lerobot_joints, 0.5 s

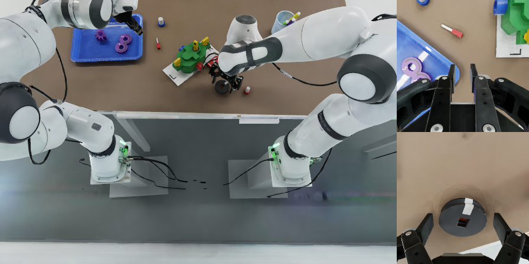R joints 47 -7 -4 -152 22 140 60, 253 -98 19, -22 14 -97, -54 -84 0, 88. L joints -24 -32 2 -150 -10 133 36, 409 254 193, 19 -22 -96, -74 -67 0, 23. Camera -281 14 1001, 31 -1 -95, 1 -100 1
{"right_j1.pos": 47.5, "right_j2.pos": -7.0, "right_j3.pos": -3.8, "right_j4.pos": -151.6, "right_j5.pos": 21.9, "right_j6.pos": 139.8, "right_j7.pos": 60.2, "right_grip.pos": 99, "left_j1.pos": -24.3, "left_j2.pos": -32.0, "left_j3.pos": 1.7, "left_j4.pos": -149.7, "left_j5.pos": -10.3, "left_j6.pos": 133.1, "left_j7.pos": 35.6, "left_grip.pos": 26}

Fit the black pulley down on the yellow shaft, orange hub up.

{"right_j1.pos": 47.5, "right_j2.pos": -6.9, "right_j3.pos": -3.9, "right_j4.pos": -151.6, "right_j5.pos": 21.9, "right_j6.pos": 139.8, "right_j7.pos": 60.2, "right_grip.pos": 35, "left_j1.pos": -24.3, "left_j2.pos": -32.0, "left_j3.pos": 1.7, "left_j4.pos": -149.7, "left_j5.pos": -10.3, "left_j6.pos": 133.1, "left_j7.pos": 35.6, "left_grip.pos": 25}
